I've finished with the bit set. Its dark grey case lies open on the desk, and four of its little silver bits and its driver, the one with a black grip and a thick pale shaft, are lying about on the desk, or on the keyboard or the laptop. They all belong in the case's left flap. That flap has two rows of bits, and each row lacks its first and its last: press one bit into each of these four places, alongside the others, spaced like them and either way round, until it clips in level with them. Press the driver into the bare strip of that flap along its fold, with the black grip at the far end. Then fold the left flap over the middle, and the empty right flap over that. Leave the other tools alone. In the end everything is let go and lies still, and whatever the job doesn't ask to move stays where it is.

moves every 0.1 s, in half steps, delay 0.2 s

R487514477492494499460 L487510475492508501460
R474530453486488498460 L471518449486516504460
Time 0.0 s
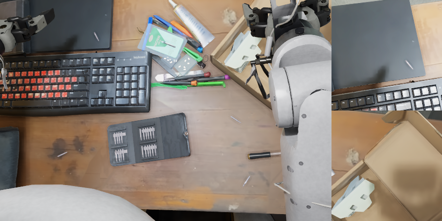C574 R519659328492556582599497511121e525657203 L396657334517556581598497482121e380653210

R469536443483484496460 L458520439485516506460
R482524466490490497460 L473512463490508503460
R482526470490492497460 L474514467491508505460
R474538457486488498460 L474522451487516506460
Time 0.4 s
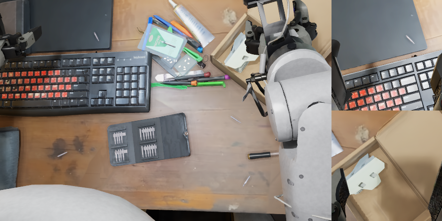C574 R514665319487564576598497520063e526657199 L390660325523564573596497473062e375651206

R469546447483484496471 L463528442483516506471e439474465
R484528468490490497485 L473518465491508505485e449478476
R484530470490490497500e525492487 L473520465491510507495
R479542462485488496500e530490484 L474528451487516506500
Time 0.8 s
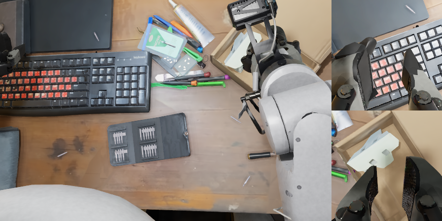C574 R509672311482571568596498528019e528655195 L385665315528571564593497463019e367648201

R476552453481486492500 L463534442483516508500
R484532472489490495500 L473522465489508505500e447466476
R487528475490490497500 L476522467491508505500e440458475
R484536468485488494500 L471534449487516510500
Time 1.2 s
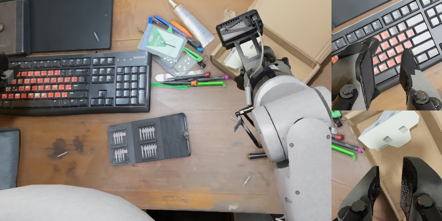C574 R505679304479578560593498536019e532654193 L381669307531577555589497455018e359643196

R481544462483486492500e530490500 L465542442483518510500
R487526477492490497500e532490502 L478524467491510505500
R494524481491490495500 L476524467491508507500e460460483
R489532473485486492500 L472532451487516510500e451448480
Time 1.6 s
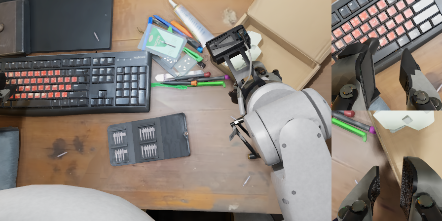C574 R502686299477583551590498543019e535653193 L376675298532583545584497446018e350636192

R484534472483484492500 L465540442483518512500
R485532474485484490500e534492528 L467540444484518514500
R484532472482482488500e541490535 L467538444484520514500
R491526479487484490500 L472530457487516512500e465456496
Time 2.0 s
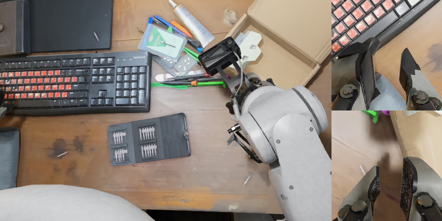C574 R499692293477589539586499552019e539652196 L370682288530590533576498436018e343628189

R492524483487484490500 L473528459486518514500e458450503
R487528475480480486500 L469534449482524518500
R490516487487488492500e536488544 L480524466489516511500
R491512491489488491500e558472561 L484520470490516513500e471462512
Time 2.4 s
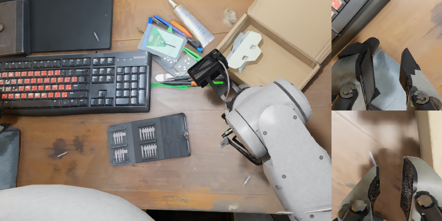C574 R497698287482595524578499563019e544651203 L365688278524595519566498425018e337620189

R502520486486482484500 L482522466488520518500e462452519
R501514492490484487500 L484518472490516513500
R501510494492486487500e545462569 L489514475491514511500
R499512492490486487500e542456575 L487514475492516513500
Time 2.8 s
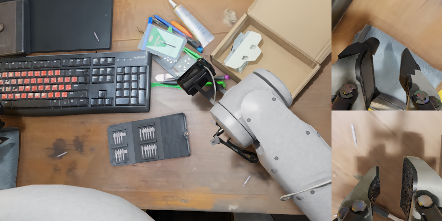C574 R494701284486598514572500570019e552646215 L362692273517598510557499418018e332614192

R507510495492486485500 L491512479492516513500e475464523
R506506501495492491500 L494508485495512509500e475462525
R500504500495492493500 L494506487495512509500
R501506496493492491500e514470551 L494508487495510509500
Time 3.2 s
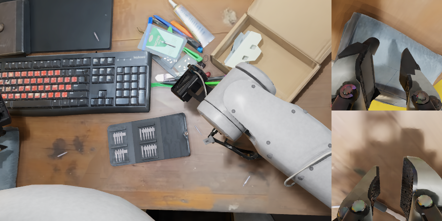C574 R494703282492599507566500575019e558640227 L359694269509599504549499413018e328610195

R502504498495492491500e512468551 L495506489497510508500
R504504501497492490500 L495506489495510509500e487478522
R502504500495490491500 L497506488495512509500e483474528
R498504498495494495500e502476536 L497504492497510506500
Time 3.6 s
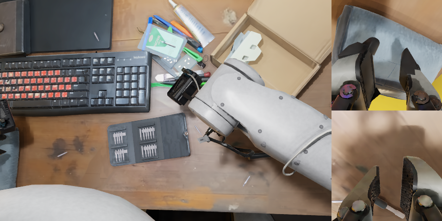C574 R494704281498600502561500579019e559636235 L358695267503600501543499410018e326606198

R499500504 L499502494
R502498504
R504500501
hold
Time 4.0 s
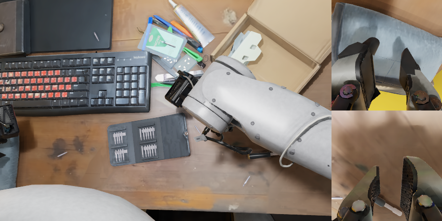C574 R493705281500600500559500581019e559633240 L357696266500600499539499408018e325604201

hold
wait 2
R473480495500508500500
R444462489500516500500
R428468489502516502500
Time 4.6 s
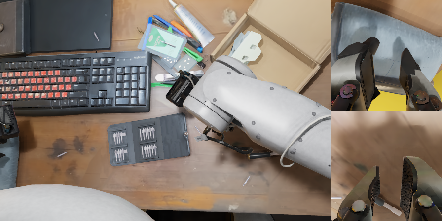C574 R493704280501600499563500578019e558632242 L357696266500600499539499408018e325604201

R439486494502514500500
R459496493500508500500
R467502494500508500500
R467508494500512500500e479490529
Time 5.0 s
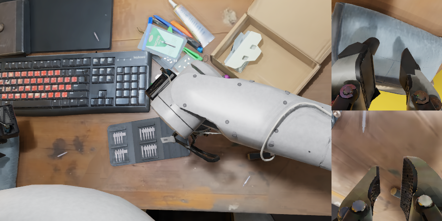C574 R481700278500600499571500571019e554629251 L357696266500600499539499408018e325604201

R471508494500510500500e482484531
R480506499502510500500
R482508498502510500500
R481508496500508500500
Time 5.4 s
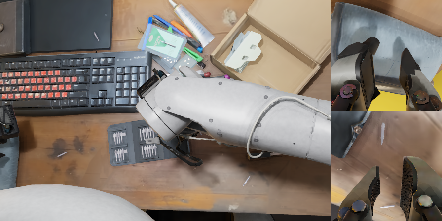C574 R476702277500600500577500564019e550628255 L357696266500600499539499408018e325604201

R485508494500508500500e491484523
R487508496500508500500e493478525
R494508503502508498500
R490510501500510500500
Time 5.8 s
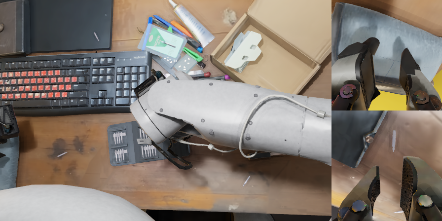C574 R473703276500600499581500558019e548628257 L357696266500600499539499408018e325604201

R492510497500508502500
R494504497e497492508
Re498488512
hold
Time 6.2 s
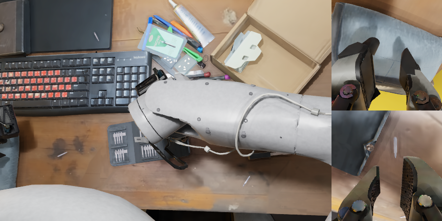C574 R472705276499600499585501553019e547627258 L357696266500600499539499408018e325604201

hold
hold
hold
hold
